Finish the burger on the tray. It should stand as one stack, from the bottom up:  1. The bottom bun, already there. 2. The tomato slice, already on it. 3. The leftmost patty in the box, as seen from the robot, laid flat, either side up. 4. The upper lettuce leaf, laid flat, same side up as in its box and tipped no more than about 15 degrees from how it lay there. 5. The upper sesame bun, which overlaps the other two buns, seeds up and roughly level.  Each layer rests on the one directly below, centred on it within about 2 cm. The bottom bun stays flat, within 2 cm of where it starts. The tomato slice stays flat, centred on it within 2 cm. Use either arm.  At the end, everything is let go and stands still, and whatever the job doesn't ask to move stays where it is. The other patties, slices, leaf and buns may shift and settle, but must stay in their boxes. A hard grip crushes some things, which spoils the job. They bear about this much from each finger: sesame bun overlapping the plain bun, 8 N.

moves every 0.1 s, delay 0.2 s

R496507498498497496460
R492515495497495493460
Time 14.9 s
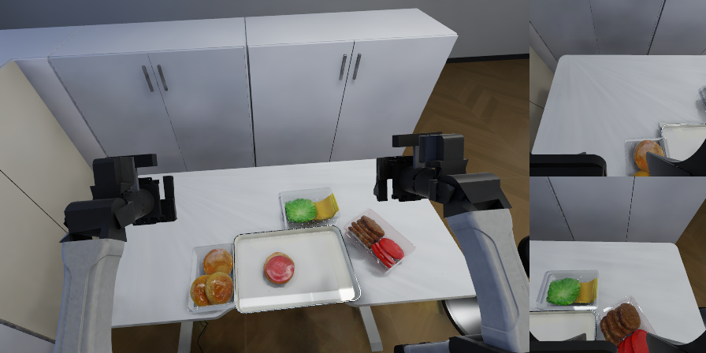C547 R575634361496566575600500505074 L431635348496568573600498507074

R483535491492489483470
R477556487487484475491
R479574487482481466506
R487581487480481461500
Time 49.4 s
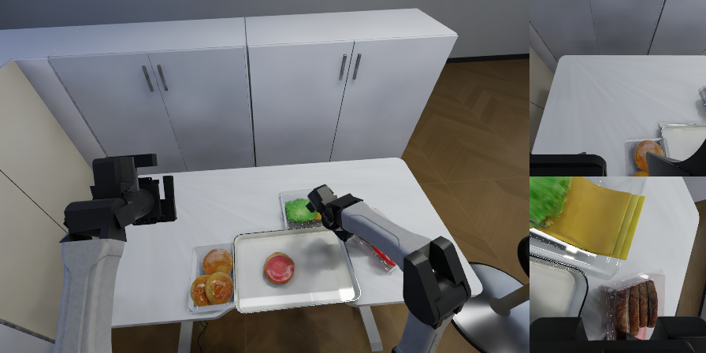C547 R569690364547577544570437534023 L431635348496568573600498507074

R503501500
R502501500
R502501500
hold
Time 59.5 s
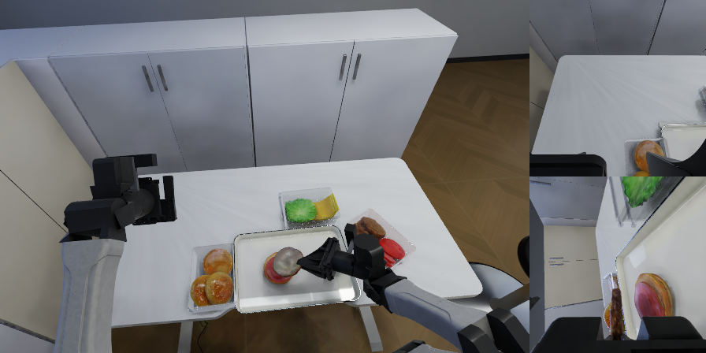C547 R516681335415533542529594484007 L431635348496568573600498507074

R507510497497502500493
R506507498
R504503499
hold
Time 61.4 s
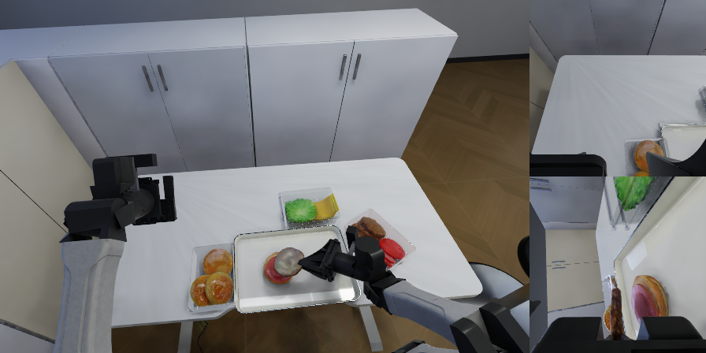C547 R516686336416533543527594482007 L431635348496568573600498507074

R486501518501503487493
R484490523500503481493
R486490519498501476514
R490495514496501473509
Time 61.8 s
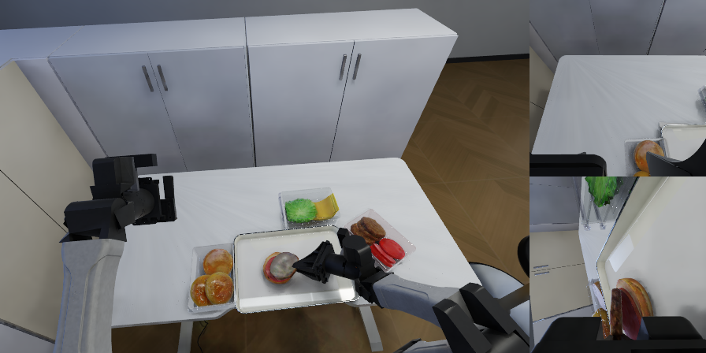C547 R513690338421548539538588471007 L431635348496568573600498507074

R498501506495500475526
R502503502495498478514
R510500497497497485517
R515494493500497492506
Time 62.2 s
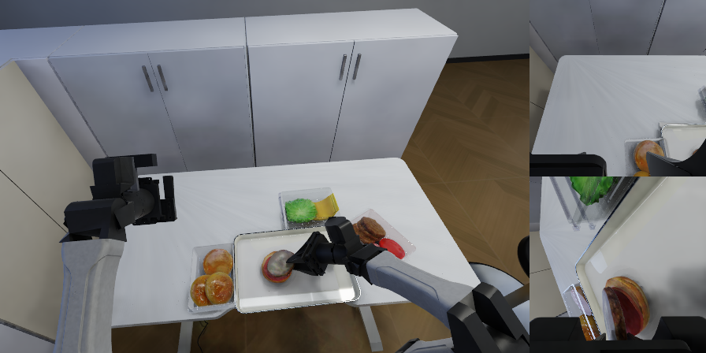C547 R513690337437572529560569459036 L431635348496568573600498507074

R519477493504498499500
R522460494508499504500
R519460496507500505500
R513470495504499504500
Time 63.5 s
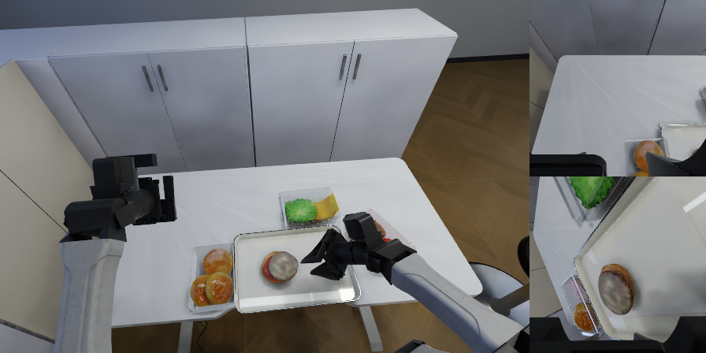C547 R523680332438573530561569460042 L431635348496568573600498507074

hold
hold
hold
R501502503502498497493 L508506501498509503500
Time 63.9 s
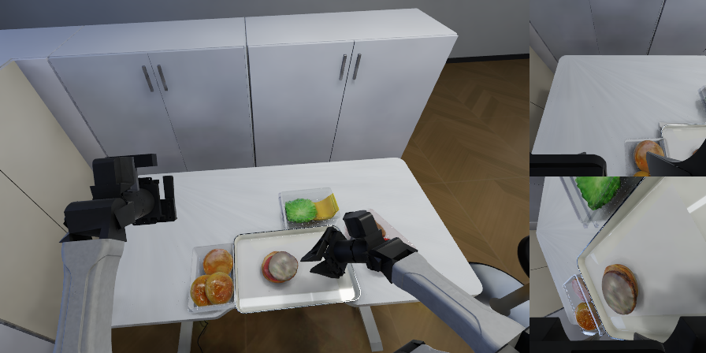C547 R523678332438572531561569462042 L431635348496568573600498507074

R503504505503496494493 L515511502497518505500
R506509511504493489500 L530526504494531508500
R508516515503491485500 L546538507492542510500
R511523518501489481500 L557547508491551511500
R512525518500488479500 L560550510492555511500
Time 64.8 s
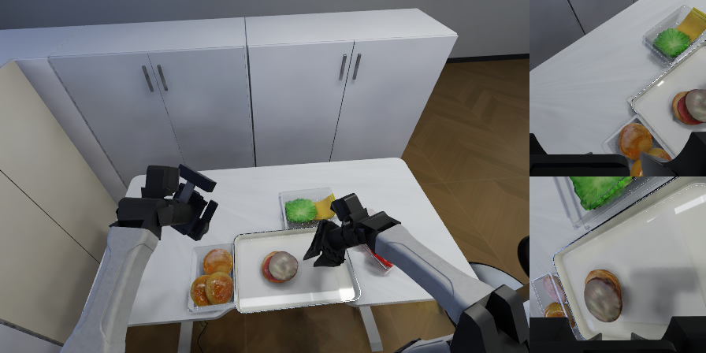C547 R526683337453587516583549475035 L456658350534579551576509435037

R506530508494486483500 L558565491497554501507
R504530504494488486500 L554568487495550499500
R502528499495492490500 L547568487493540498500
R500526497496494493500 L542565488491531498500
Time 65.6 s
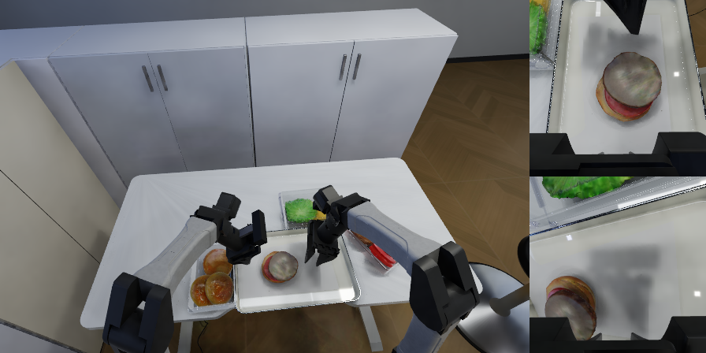C547 R528693341468595501594531488035 L484695344555583502507498400030

R502523494497499495500 L508513496498503499500
R503522492496499495500 L506511495498503499500
R503522491496499495500 L505511494497503499500
R503521492496499495500 L505510494497503500500
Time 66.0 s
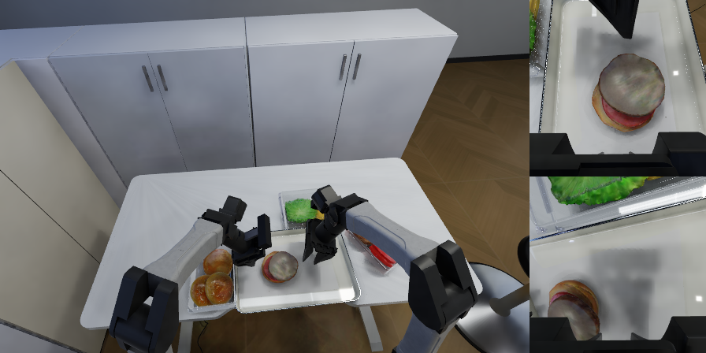C547 R527694342468595503594532488035 L486698344556583502505499400030

R503521492496499495500 L505510495498503500500
R503520492496499495500 L505510495498502500500
R503517493496499495500 L504508495
R502510496498500497500 L502505497
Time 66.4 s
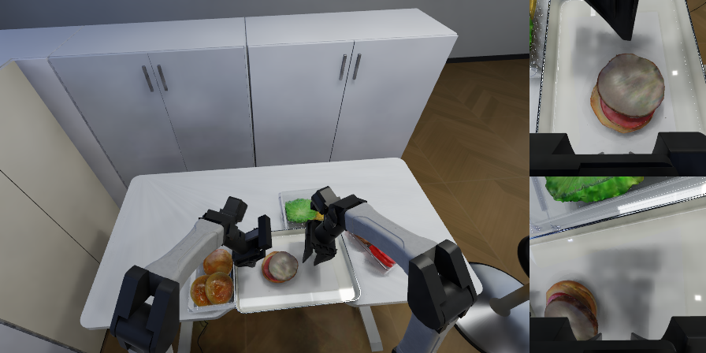C547 R528697340470595500595530488035 L487699344556583501503499400030

R501504499 L501502499
hold
hold
hold
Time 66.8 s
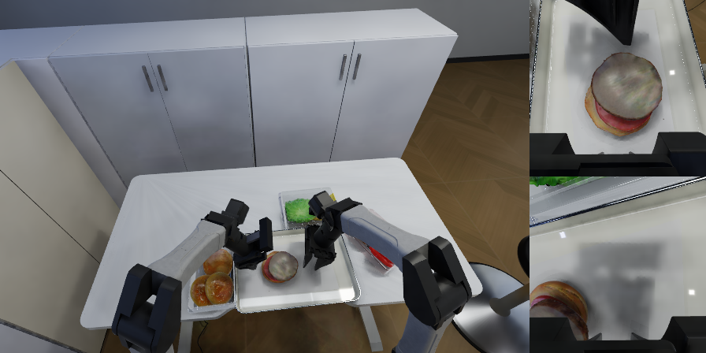C547 R528699339472596498595527488035 L487700343556583499503497400030

hold
R498499500 L501502500
R497500499 L503504499
R494501498 L505508497
R492502498 L507510496
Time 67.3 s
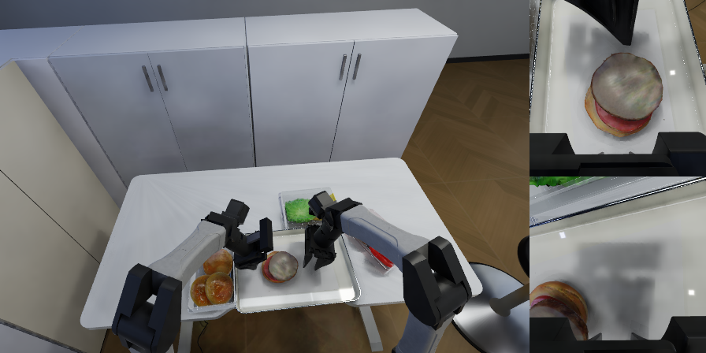C547 R528699339472596499596527489035 L488701343556583500502498400030

R492503497 L508509496
R492503497 L509507497
R492503498 L507505498498498501500
R492503499 L506503498498497501500
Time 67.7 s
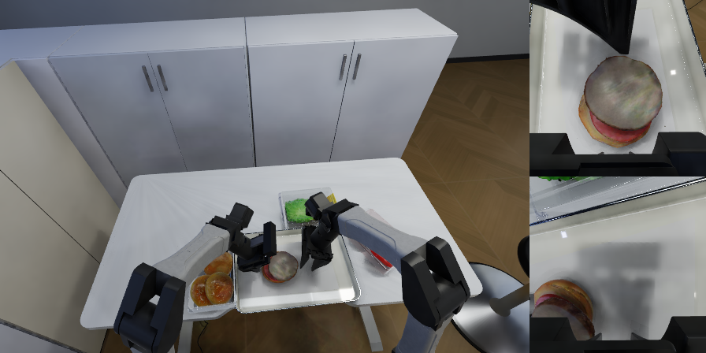C547 R525699339472596499595528490035 L491704342557582499500499400030

R492502501 L503502500498497501500
R492500503 L503501500498497501500
R491498504 L502501500499497501500
R489496506 L502500501
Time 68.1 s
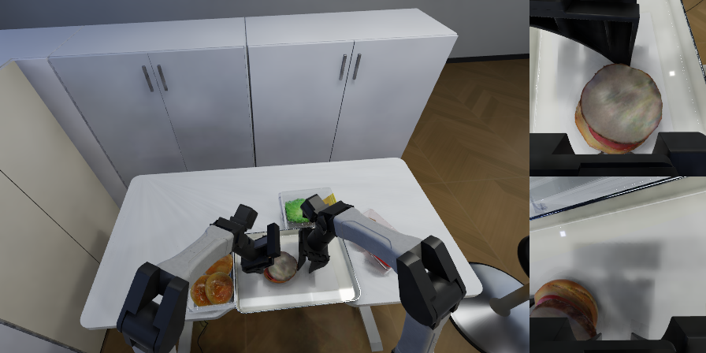C547 R523701337473596497596527489035 L493704341557582498500498400030

R489494507
R489493509502501502500
R492493509502501502500
R493493508502501502500
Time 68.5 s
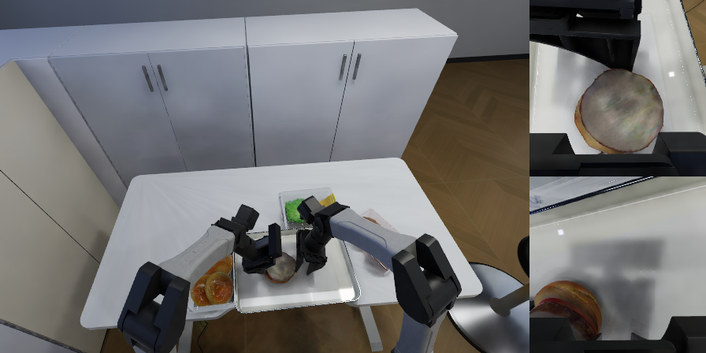C547 R522702337474596496596526489035 L494704341557582498500498400030

R494493507502502502500
R494492507502502502500
R494492507502501502500
R495493506
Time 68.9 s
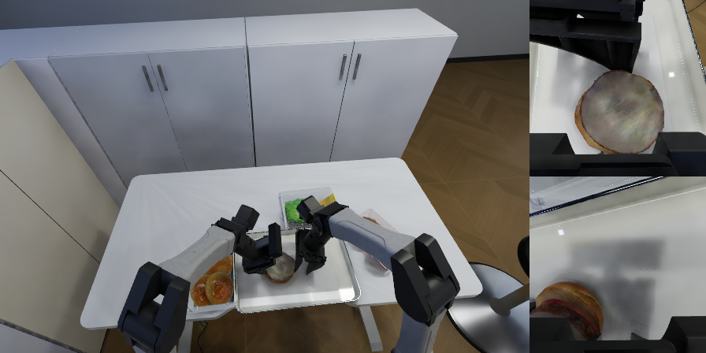C547 R521702338474596497596526488035 L494704341557582499502497400030

R497496504
R498499501
hold
hold
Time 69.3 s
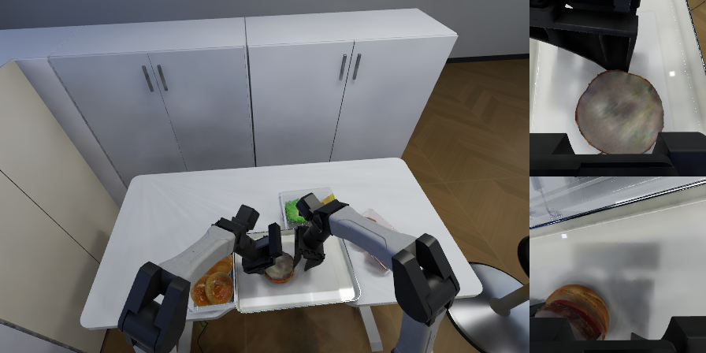C547 R520700339472596499595527488035 L493705341556583499503497400030

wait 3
R502500499 L500499501
R504500499 L498499501501501500500
R508499499 L494497501
R512498500 L491496501
R515490501501499501500 L486490501500499500500
R518481502502499502500 L482484500500497501500
R519466512505502504500 L481470509503490502500
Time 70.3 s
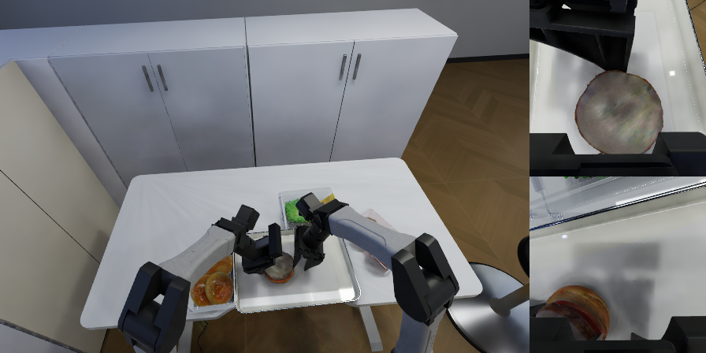C547 R521700339473596498596527489035 L493705340556583498502496400030

R517451523509503508500 L483455518507484503500
R513443541512506510500 L491440533511477503500
R513443550513507511500 L496434543514471502500
R516453557512508509500 L502439553514466501518
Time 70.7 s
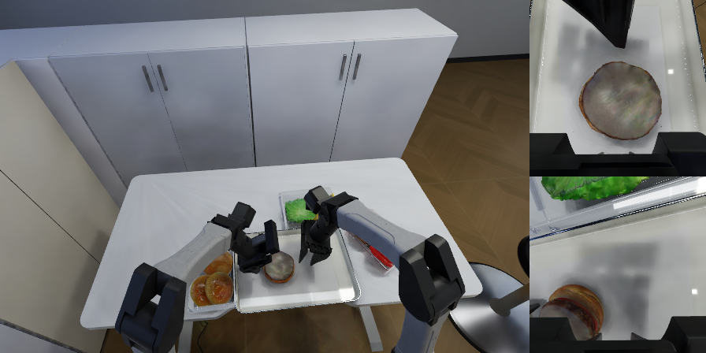C547 R525691345470595503594531485035 L489698344552585504513497401030

R519466559508508507500 L505447557512463500518
R525483560504509505500 L513458563510461497519
R530493559502509505500 L515473564507459495510
R532503555499508504500 L514486560504454492505
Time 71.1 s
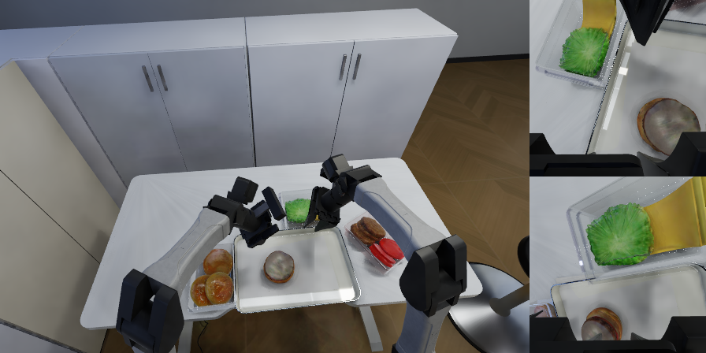C547 R530676367462590520589542480035 L494679364548580535544513411055

R531509552498507503500 L514489559505451489500
R521514537496504502500 L513493550505449486500
R514517523495501501500 L511498543505448484500
R507510509497500501500 L509509533504451484500
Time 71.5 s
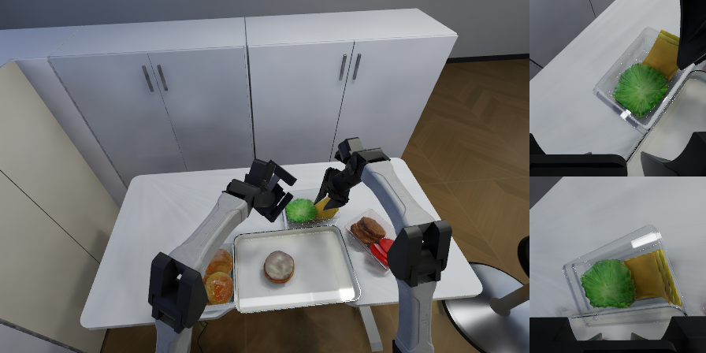C547 R540678385462590522585544470035 L502677384535574558579511439060

R505503504 L509516528504455485500
R506499501 L506517520502466489500
R506499501 L504512516502475492500
R506499501 L501502512503484494500
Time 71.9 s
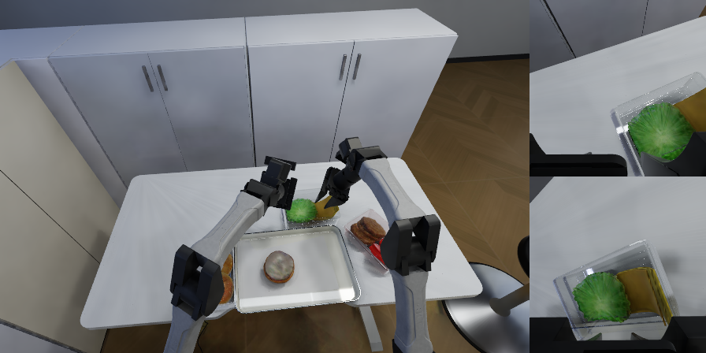C547 R540681387461590519585543468035 L507683393516570570597501477060

R506499501 L498495507503490496500
R506499501 L498492505503494498500
R505499501 L499492504503497499500
R503499500 L500492504503498499500
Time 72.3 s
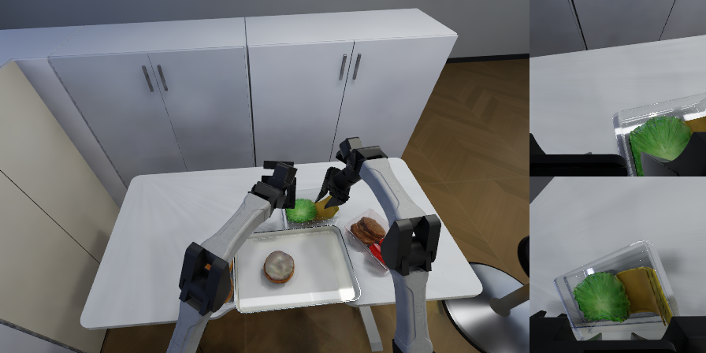C547 R541681387461590519584544469035 L507685395510569572599497490060

L500493503
L500494502
L500495501
L500495501
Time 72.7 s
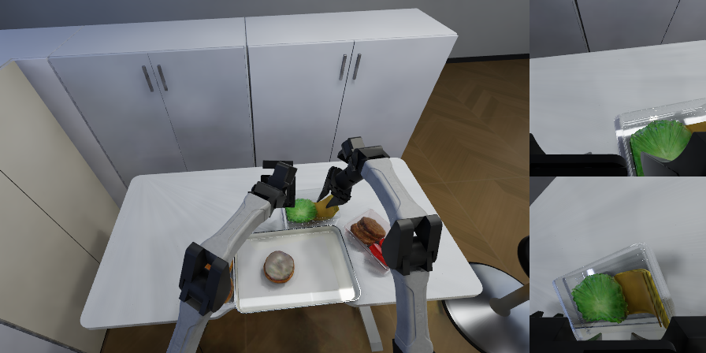C547 R542681387461590520584544469035 L507684395509568573600497491060

L501496500
L501497500
L500497500
L500498499
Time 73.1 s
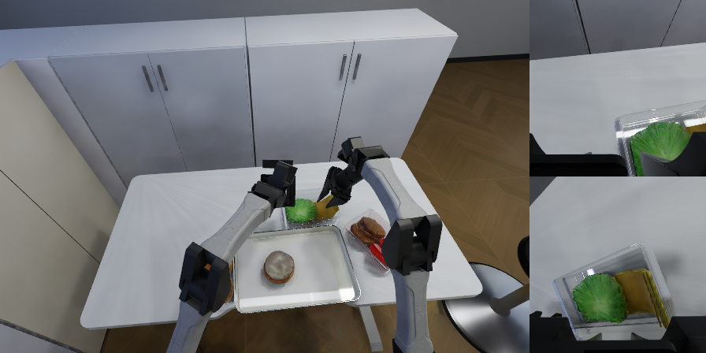C547 R542681387461590520584544469035 L507684396509567574600497491060

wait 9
R499502500 L502503500499500500500
R499505501 L503508500498500501500
R497510501500499499500 L506518500496500502500
R496513502 L509530500494499503500
R494517503 L507543500492499504500
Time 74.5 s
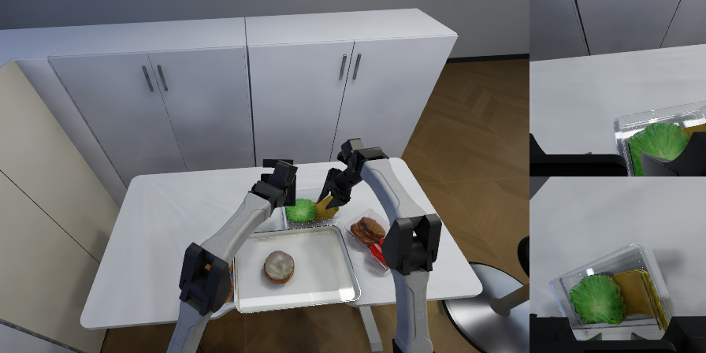C547 R542683387461590519584543468035 L507682396509566574600496491060

R494520502 L504551499490499505500
R492518501 L500548499491499504500
R490516500 L499538500493499503500
R489513500 L498529500495499502500
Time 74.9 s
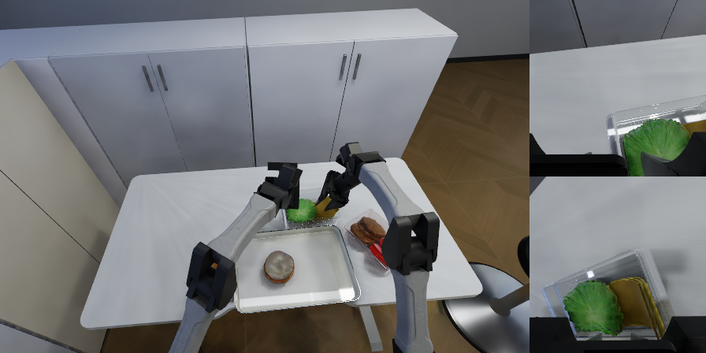C547 R541688389461590520584544469035 L510691395507571570600498491060

R488513500 L498526500495499502500
R490512500 L498526500495499502500
R492512500498500498500 L498525500496499502500
R494512500498501498500 L498523500496499502500
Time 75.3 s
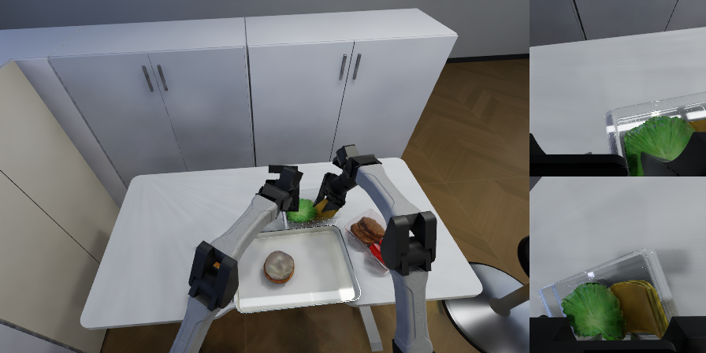C547 R539690389460589521584545471035 L510692395507572569600499492060

R495511501498501498500 L498522500496500502500
R496511501498501498500 L498521500496500502500
R496511500497501497500 L498519500497500502500
R496512500497501497500 L498512500
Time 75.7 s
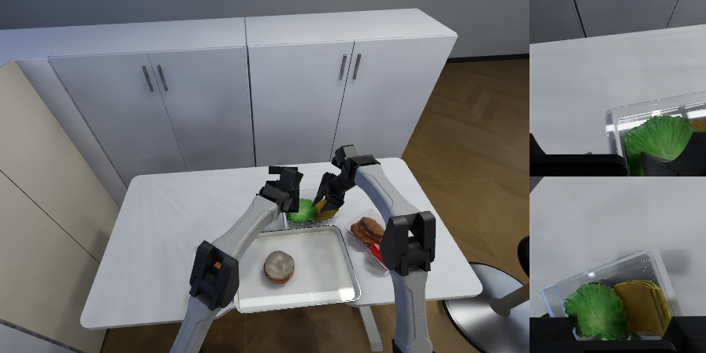C547 R538690389460589521584545471035 L510695395506573568600499492060

R497511501498500498500 L498508500
R498509501 L498508500
R500505502 L498507500
R500501502 L498507500
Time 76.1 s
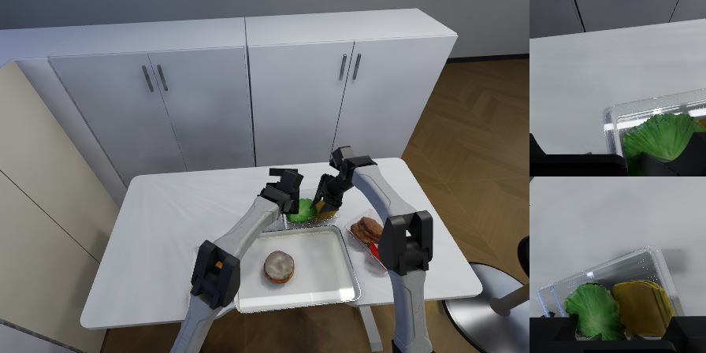C547 R537692389461590519585543470035 L510696395506573568600499492060

R500498502 L498506499
R500497501 L498506499
L498505498
L499505498
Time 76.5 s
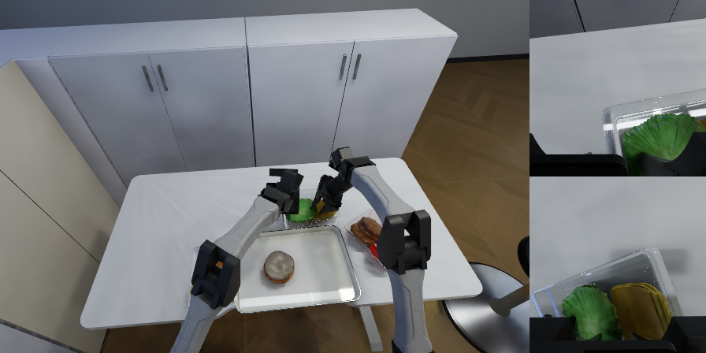C547 R537693389462590519585542469035 L510697396506573568600499492060

L499505498
L498505498
L498505498
L499504498
L499503498
L498503498
L498503498
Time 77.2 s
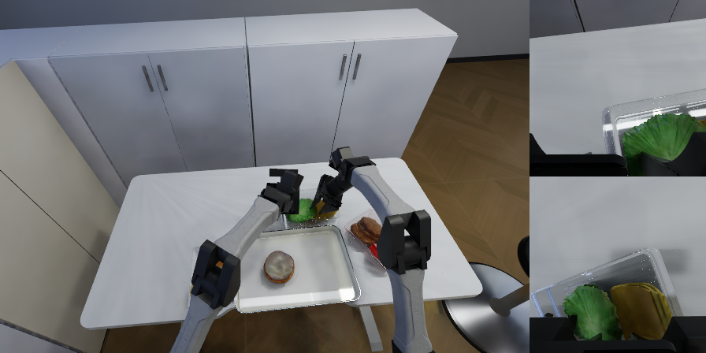C547 R537693389462591519585542469035 L510697396506573568600499492060

L499503498
L499503498
L499503498
L499503498
L499503498
L499502498
L499502498
L499502499
L499502499
L499502499
L499502499
L499502499
L500502499
L500502499
L499502499
hold
R498499501 L500502499
R497499501 L500502499
R495500502
R493503501499501501500
R490504501
R488505501498500502500
R486504501
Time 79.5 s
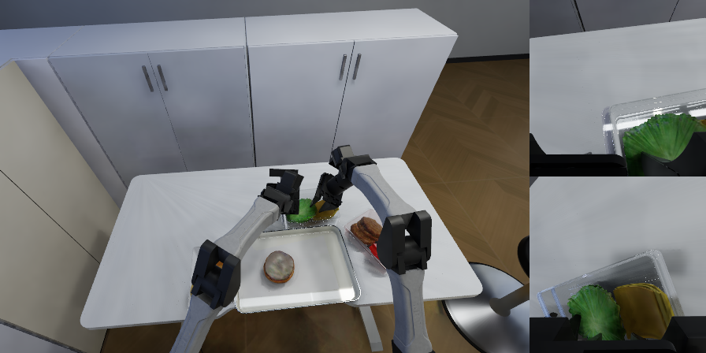C547 R537691390462590520585543470035 L510697396506573568600499492060

R487504499498500503500
R486500499499500505500
R484497498499500508500
R482492497499499512500 L500497500
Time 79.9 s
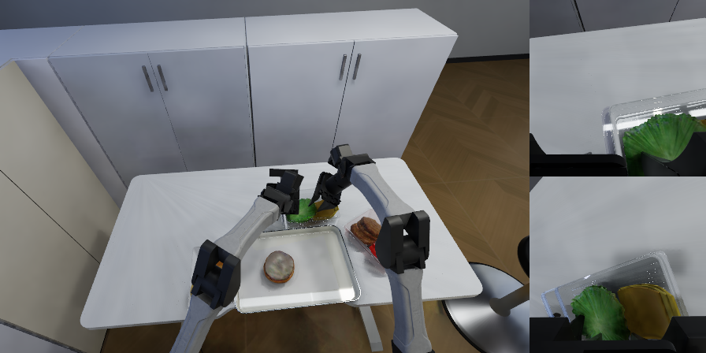C547 R536691390461590521585544470035 L510697396506573568600499492060

R480489495499499515500 L501493500501500499500
R479485492498500519500 L503479500503500497500
R479480490498500523500 L504465500505501495500
R480475490500500524500 L501445496508501494500
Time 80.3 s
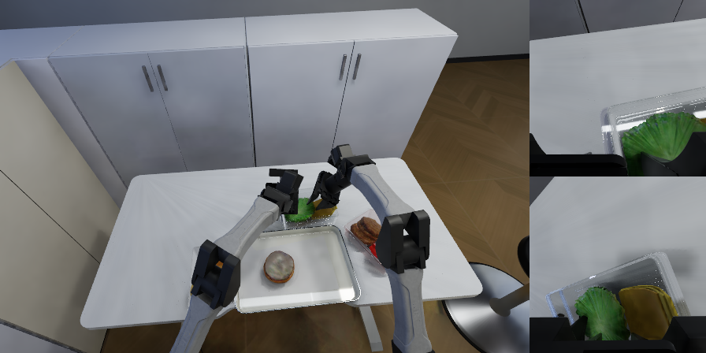C547 R534691392454586522581550471035 L508697396503573569600502494060

R482473491502500525500 L499426493511501492500
R486476494504500520500 L488415480509504490500
R490480496504500515500 L477404470508506489500
R496486496502501509487 L465404459504512487500
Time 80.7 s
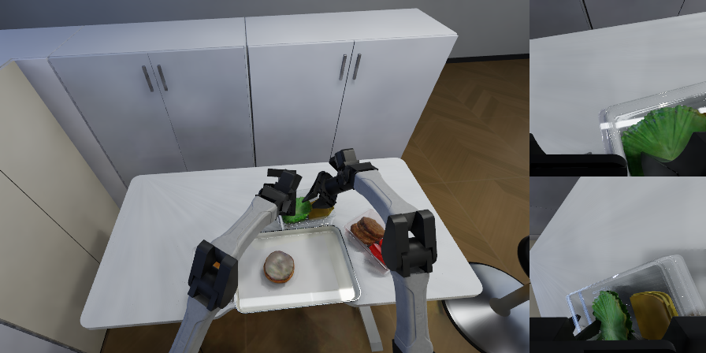C547 R528688393437573527569568475035 L505695390502576565600505492060

R500489495500501505487 L453409456501515485500
R503490494499501503500 L445425451497517484500
R504490496 L448440449496519482500
R504491497500502502477 L456454445496518480491
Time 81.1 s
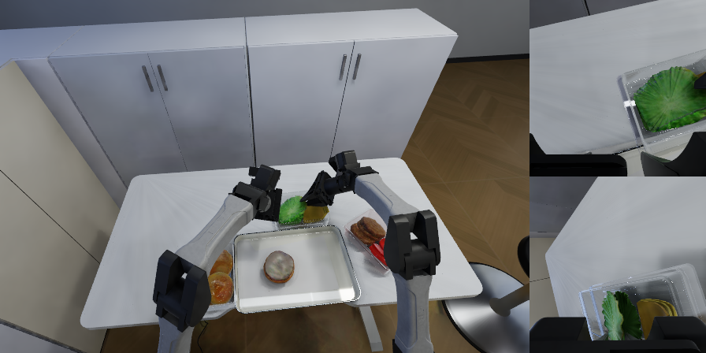C547 R526686393432568527564573477023 L486680373511584553598499481060

R504491497501502501478 L460460443497517478491
R503492498501502501493 L463463442500512476491
R503496499 L463464443502508475492
L465470442504502473500
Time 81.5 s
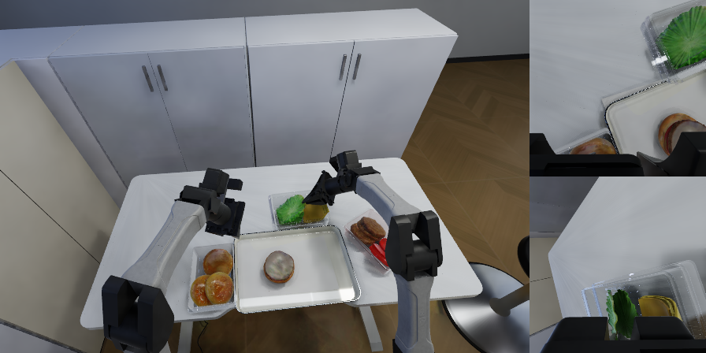C547 R526684392431567528563574477002 L465679351529590532594480473044

R501503500 L466477444505497472500
R500502500 L476490450502493471500
L485500459500491471500
L498502478501495477500
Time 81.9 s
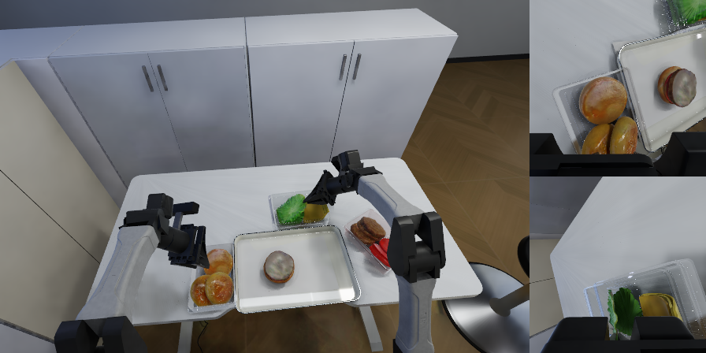C547 R527684392431567529562574476002 L449681327550584520587452487042

L504499494503498484500
L505491508508500492500
L503488513510500496500
L500484515511498499500
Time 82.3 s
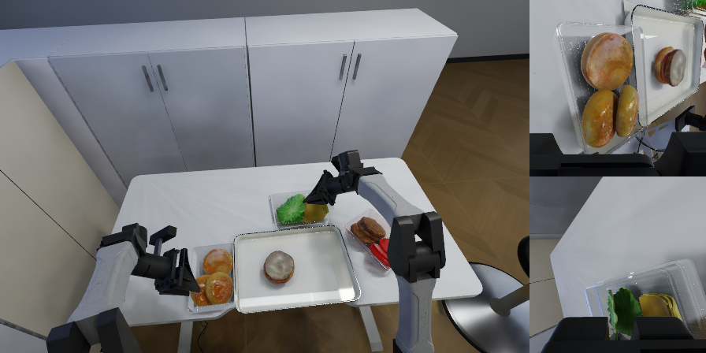C547 R527684392431567529562574476002 L448687317566574513575434497042

L498484515511498500500
L498485514510497501500
L497485514510497501500
L497486512508497502500
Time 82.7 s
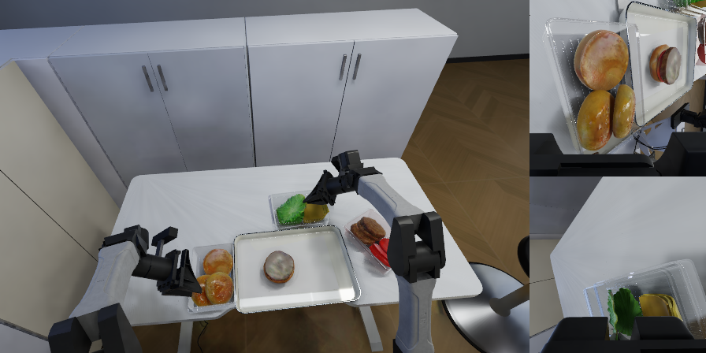C547 R527684392431567529562574476002 L449687317568572513573432496042

L497487511508498502500
L497488510506498502500
L498491508504499501500
L498496504
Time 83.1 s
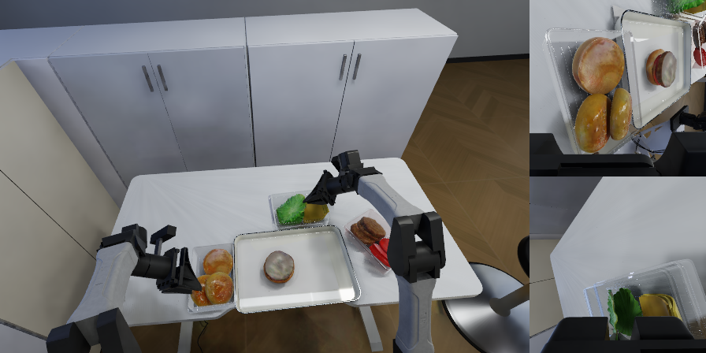C547 R527684392431567529563574476002 L449685319567572518574433493042

L499499502
hold
hold
hold
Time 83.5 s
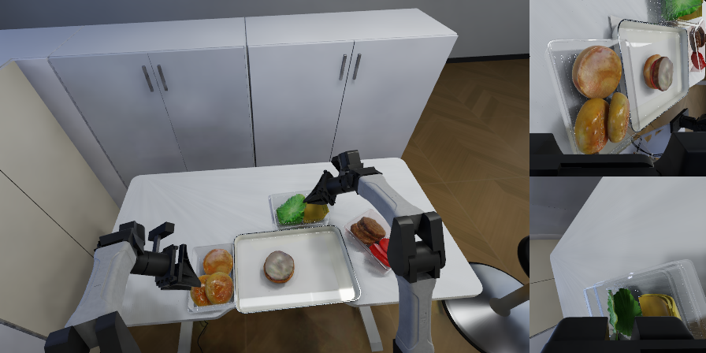C547 R527684392432567529563574476002 L449683320567571520574433493042

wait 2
R499499500
R498498501
R498499501500500500514
R497499502500500500513
R497500503500500500511
R496501503
